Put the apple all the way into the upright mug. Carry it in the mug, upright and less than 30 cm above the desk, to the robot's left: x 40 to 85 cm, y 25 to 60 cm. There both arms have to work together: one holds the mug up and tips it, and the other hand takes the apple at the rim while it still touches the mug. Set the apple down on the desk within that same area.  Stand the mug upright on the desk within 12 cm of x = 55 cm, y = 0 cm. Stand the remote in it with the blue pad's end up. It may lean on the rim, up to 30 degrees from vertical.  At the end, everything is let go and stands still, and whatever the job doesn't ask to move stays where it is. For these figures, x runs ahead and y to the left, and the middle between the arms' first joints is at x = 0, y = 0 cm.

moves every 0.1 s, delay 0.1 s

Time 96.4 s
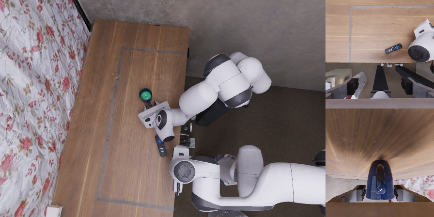C575 R480793335461545580410500456052e563673324 L518739241499600500509500600078e634655232

R497503499
R498501497
R498500497
R499499498
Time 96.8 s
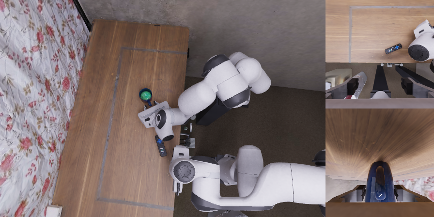C575 R479795335461546580410500456052e562674324 L518739241499600500509500600078e634655232

hold
hold
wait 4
R501499500500501500491
R501499500500501500491
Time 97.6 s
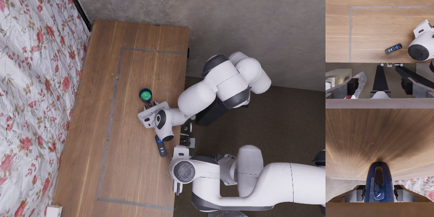C575 R479794335461546580410500456047e562674324 L518739241499600500509500600078e634655232

R501499500500501500483
R501499500500501500483
R501499500500501500483
R501499500500501500489
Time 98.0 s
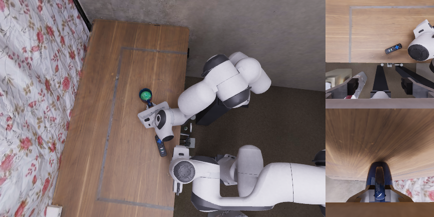C575 R479794335461546580410500456016e562674324 L518739241499600500509500600078e634655232

R501500500500501500488
R501500500500501500489
R501500500500501500493
R501500500500501500493
